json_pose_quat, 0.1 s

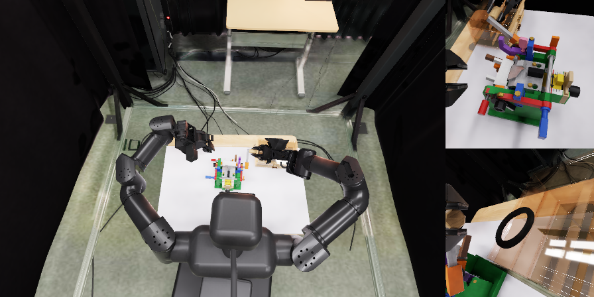R 514 -123 153, 38 69 -61, -87 3 -50, 20. L 493 104 206, -1 -59 -81, -14 80 -58, 15. Camera -88 36 1337, 46 1 -89, 3 -100 1
{"right": {"position": [0.514, -0.123, 0.153], "rotation": [0.432, -0.693, 0.572, 0.085], "gripper": 0.020}, "left": {"position": [0.493, 0.104, 0.206], "rotation": [0.026, 0.065, -0.949, 0.309], "gripper": 0.015}}

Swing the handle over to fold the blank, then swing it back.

{"right": {"position": [0.522, -0.122, 0.142], "rotation": [0.432, -0.693, 0.571, 0.085], "gripper": 0.019}, "left": {"position": [0.493, 0.105, 0.206]}}
